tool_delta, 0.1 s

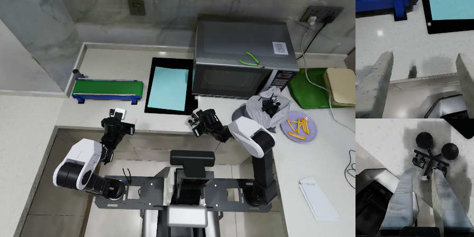R 116 926 440, -39 76 52, 81 1 59, 23. L -219 824 419, 19 51 84, 97 0 -23, 65. Camera 970, 2 89 46, 100 -2 0

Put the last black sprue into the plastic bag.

R499500503500499500501 L500500500500500500501
